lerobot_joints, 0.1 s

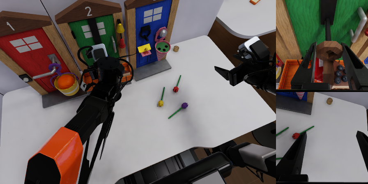R joints 0 69 -63 25 2 -16, 283 -323 275, 87 1 -50, 15 -96 24, 71. L joints -41 117 -91 -10 37 -11, 475 64 243, 97 -4 -24, -4 -100 2, 38. Camera 66 70 677, 46 -16 -88, -34 -94 0
{"right_j1.pos": -0.2, "right_j2.pos": 68.9, "right_j3.pos": -63.3, "right_j4.pos": 25.3, "right_j5.pos": 1.9, "right_j6.pos": -15.6, "right_grip.pos": 76, "left_j1.pos": -40.8, "left_j2.pos": 117.4, "left_j3.pos": -90.6, "left_j4.pos": -10.1, "left_j5.pos": 36.7, "left_j6.pos": -11.0, "left_grip.pos": 41}

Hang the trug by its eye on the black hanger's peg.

{"right_j1.pos": -0.2, "right_j2.pos": 68.9, "right_j3.pos": -63.3, "right_j4.pos": 25.3, "right_j5.pos": 1.9, "right_j6.pos": -15.6, "right_grip.pos": 77, "left_j1.pos": -39.9, "left_j2.pos": 119.1, "left_j3.pos": -93.9, "left_j4.pos": -8.5, "left_j5.pos": 36.0, "left_j6.pos": -10.7, "left_grip.pos": 0}
